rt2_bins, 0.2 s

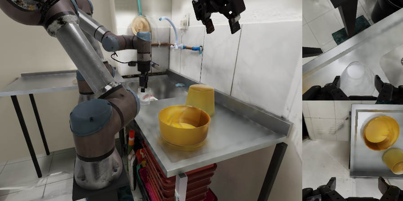R 376 -347 438, 50 0 -86, -2 100 -1, 88. L 310 163 117, 0 0 -100, 50 87 0, 75. Camera 8 -755 442, 33 87 -38, 94 -35 0

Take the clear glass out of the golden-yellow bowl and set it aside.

0 128 128 128 128 128 128 0 128 128 123 128 128 128 154
